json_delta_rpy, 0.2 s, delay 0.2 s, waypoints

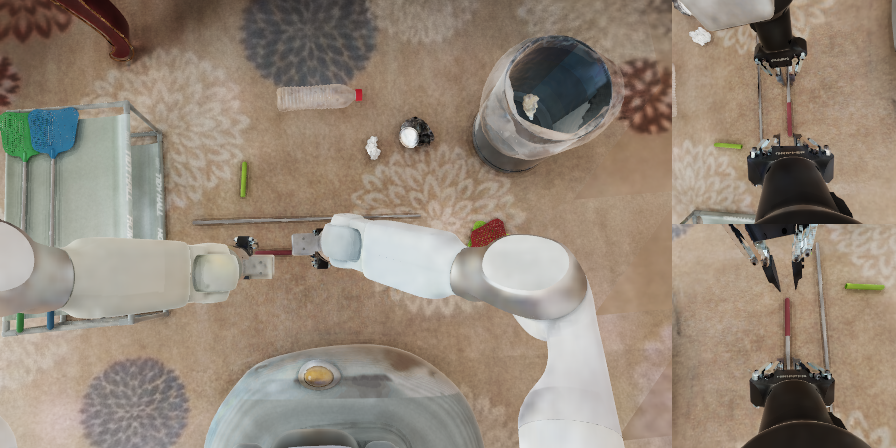R 390 12 13, 1 26 -96, 100 -2 1, 19. L 390 138 76, 19 -10 -98, -98 2 -19, 26. Camera 309 -32 1063, 14 -2 -99, -4 -100 1

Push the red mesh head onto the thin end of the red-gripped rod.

{"right": {"position": {"x": 0.4, "y": -47.2, "z": 47.0}, "rotation": {"roll": 0.0, "pitch": 0.1, "yaw": 0.1}, "grip": 0.24}, "left": {"position": {"x": -0.1, "y": -21.6, "z": -2.1}}}
